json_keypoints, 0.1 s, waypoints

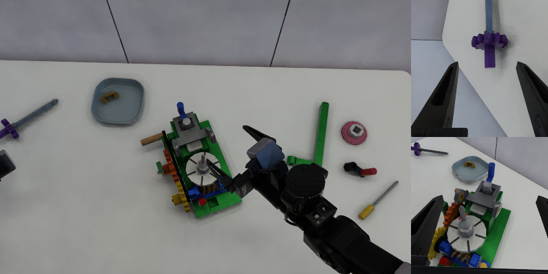R 319 -36 234, 69 68 -24, 70 -71 0, 96. L 359 499 90, 84 -5 -54, -53 -35 -78, 61. Camera 71 4 894, 38 1 -93, 3 -100 0
{"right": {"points": [235.9, -118.0, 262.6, 278.1, 5.2, 234.5, 359.5, -77.1, 234.2]}, "left": {"points": [258.4, 505.4, 155.2, 337.8, 484.9, 58.7, 380.2, 512.8, 121.4]}}

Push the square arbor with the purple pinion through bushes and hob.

{"right": {"points": [236.6, -117.7, 262.5, 278.9, 5.8, 234.7, 360.7, -77.6, 234.3]}, "left": {"points": [254.7, 511.0, 149.3, 334.7, 493.3, 52.9, 376.3, 520.2, 115.9]}}
